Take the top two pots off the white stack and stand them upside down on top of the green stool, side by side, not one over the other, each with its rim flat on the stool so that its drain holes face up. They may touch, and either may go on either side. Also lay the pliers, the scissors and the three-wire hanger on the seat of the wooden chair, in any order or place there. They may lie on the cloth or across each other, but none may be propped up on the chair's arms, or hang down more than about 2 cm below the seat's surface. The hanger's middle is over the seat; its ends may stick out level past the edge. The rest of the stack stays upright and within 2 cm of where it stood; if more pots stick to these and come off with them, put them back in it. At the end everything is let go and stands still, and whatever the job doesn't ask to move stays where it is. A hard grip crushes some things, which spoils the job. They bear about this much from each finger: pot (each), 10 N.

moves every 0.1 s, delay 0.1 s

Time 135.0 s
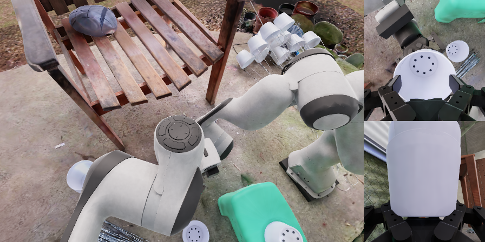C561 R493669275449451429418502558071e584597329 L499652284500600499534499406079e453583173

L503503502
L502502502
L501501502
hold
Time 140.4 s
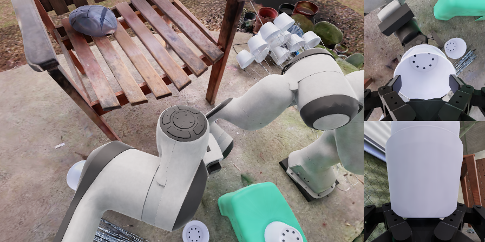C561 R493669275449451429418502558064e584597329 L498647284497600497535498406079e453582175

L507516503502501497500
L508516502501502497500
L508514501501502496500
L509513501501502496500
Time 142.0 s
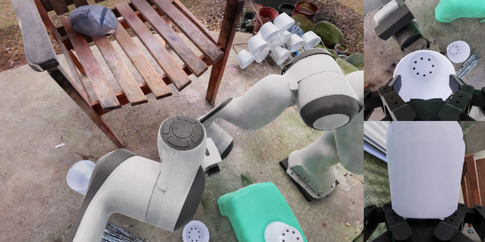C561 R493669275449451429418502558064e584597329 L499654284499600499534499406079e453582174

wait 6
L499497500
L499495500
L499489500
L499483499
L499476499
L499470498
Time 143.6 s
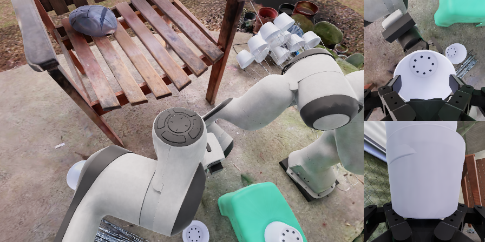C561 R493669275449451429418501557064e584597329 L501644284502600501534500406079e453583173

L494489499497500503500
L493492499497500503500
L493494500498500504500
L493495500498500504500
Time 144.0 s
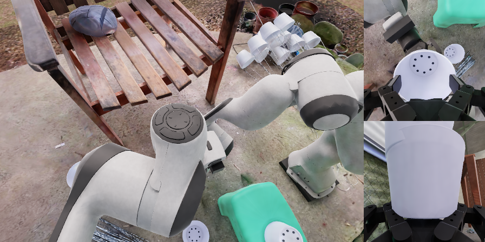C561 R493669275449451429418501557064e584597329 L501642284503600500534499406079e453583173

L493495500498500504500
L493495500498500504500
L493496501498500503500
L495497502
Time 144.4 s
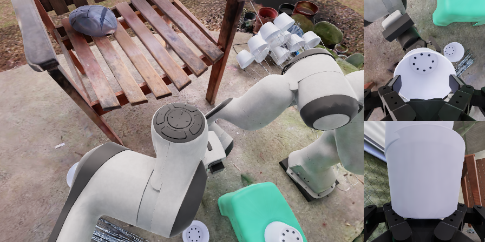C561 R493669275449451429418501557064e584597329 L500641283501600499534499406079e453583173

L498499503
L500500503
L501501502
L502502502
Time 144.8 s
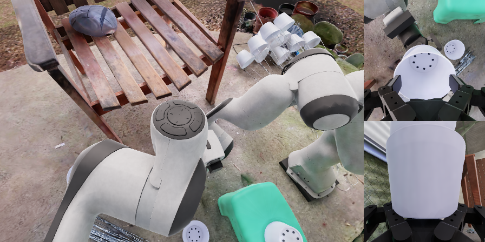C561 R493669275449451429418501557064e584597329 L498640284500600499534499406079e453582174

L502502501
L502501500
hold
hold
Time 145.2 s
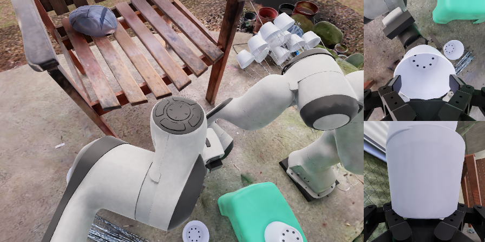C561 R493669275449451429418501557064e584597329 L499641284500600498534498406079e452582175

hold
hold
hold
hold
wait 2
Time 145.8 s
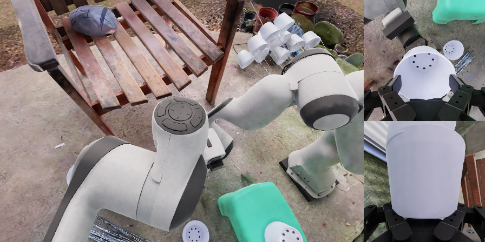C561 R493669275449451429418501557064e584597329 L499641284500600498534498406079e453582175

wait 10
L499502500
L500504500
L500509500
L500515501
L501520501
L501524502
L501520503
L502520503
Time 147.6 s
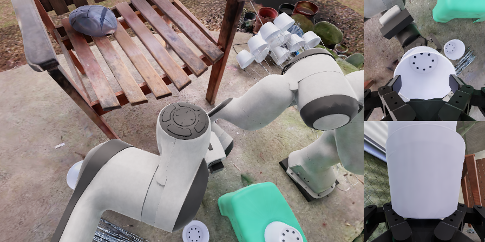C561 R493669275449451429418501557064e584597329 L499645284498600498534498406079e453582175

L502518503
L503516502
L503516502
L504516502
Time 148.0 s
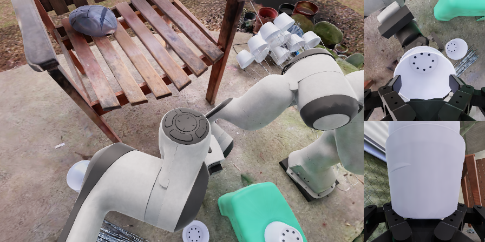C561 R493669275449451429418501557064e584597329 L499648284497600498534499406079e453582175

L504514501
L504514501500500497500
L504513501500500497500
L505512501500500496500
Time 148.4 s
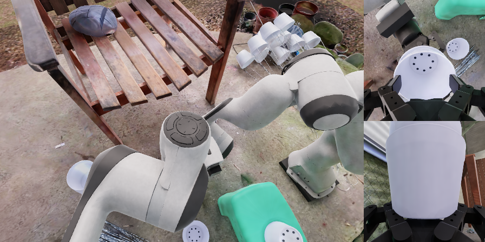C561 R493669275449451429418501557064e584597329 L498650284496600498534500406079e453582175

L505511501500500496500
L505510501500500496500
L505508500500500496500
L506508500500500496500
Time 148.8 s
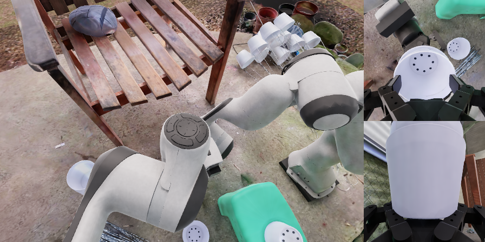C561 R493669275449451429418501558064e584597329 L498652284496600499534500406079e453582175

L506507500500500496500
L506507500500500496500
L505506499500500496500
L504505499499500497500
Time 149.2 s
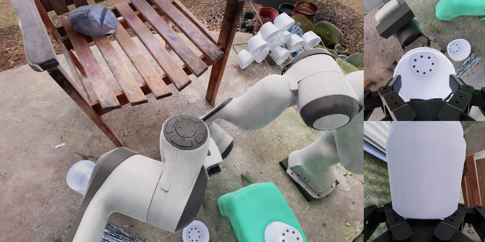C561 R493669275449451429418501558064e584597329 L499653284498600499534500406079e453582175

L502502499
hold
hold
hold
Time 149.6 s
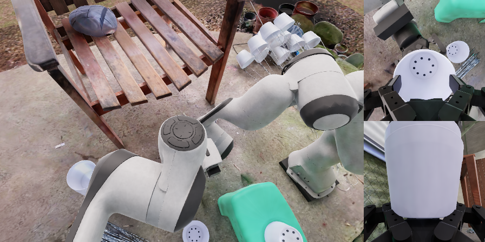C561 R493669275449451429418501558064e584597329 L500654284499600498535499406079e453582175

hold
hold
hold
hold
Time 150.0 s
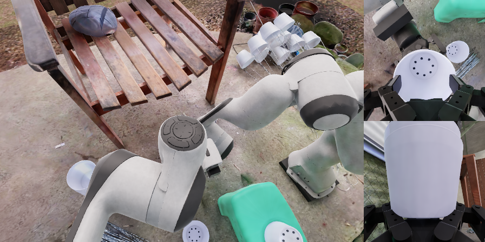C561 R493669275449451429418501558064e584597329 L500654284499600498534499406079e453582175

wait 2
L500499501
L500499502
L500499503
L500500503
L500500503
L500500503
L500500503
L500500503
L500500503
L500500503
L500500503
L500500502
L500500502
hold
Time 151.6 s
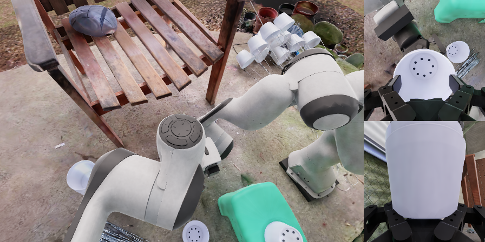C561 R493669275449451429418501558064e584597329 L499654285500600498534498406079e453582175

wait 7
L500500499
L500499499
L500498498
L500496497
L499494496
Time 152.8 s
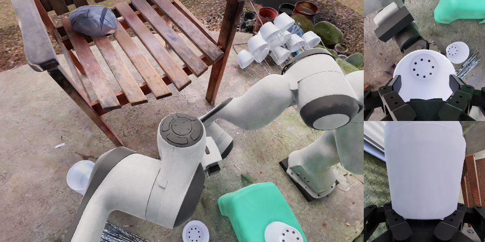C561 R493669275449451429418501558064e584597329 L500653285500600498534498406079e453582176

L499492495
L499490494
L498488493
L497486493
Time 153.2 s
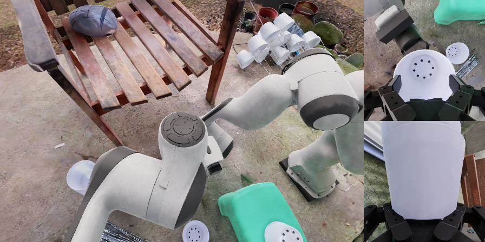C561 R493669275449451429418501558064e584597329 L501652285501600499533498406079e453582176

L496485492
L495485492
L494485492
L494485492
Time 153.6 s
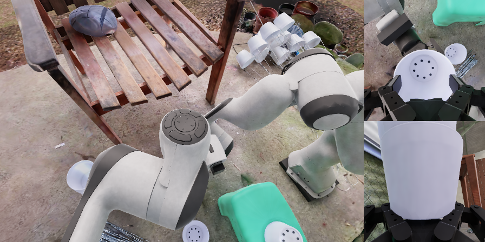C561 R493669275449451429418502558064e584597329 L502649285501600498532498405079e453582176

L493485491
L493487491500498502500
L493490492500498502500
L492492492500498502500
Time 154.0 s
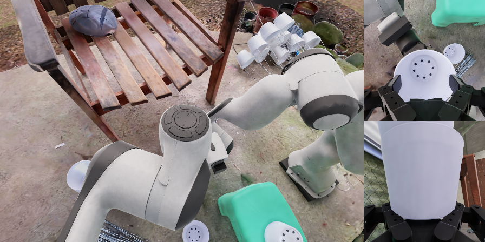C561 R493669275449451429418502558064e584597329 L502646285502600498532498405079e453582176

L492494492500497503500
L492495492500497503500
L492496492500497502500
L492496492500497502500
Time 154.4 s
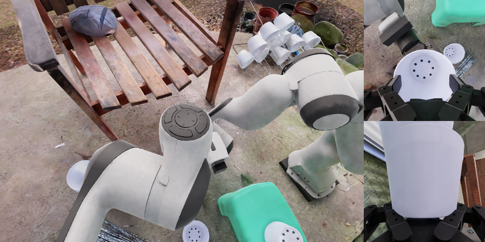C561 R493669275449451429418502558064e584597329 L502645284501600498532498405079e453582176

L493496493
L496497494
L498499496
L500501497
